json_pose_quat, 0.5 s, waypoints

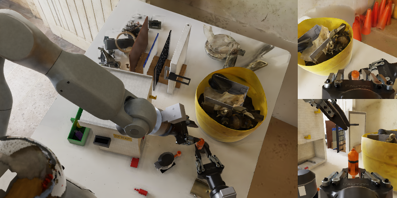R 449 -211 76, 70 67 -25, 69 -73 -1, 25. L 444 -190 184, 43 -48 -76, -80 -60 -6, 44. Camera 43 -229 1156, 40 22 -89, 47 -88 0
{"right": {"position": [0.449, -0.211, 0.076], "rotation": [0.230, -0.735, -0.290, -0.569], "gripper": 0.025}, "left": {"position": [0.444, -0.190, 0.184], "rotation": [0.127, 0.837, -0.427, 0.319], "gripper": 0.044}}

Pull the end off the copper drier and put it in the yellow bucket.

{"right": {"position": [0.471, -0.238, 0.079], "rotation": [0.200, -0.746, -0.253, -0.583], "gripper": 0.000}, "left": {"position": [0.457, -0.215, 0.164], "rotation": [0.137, 0.843, -0.427, 0.298]}}
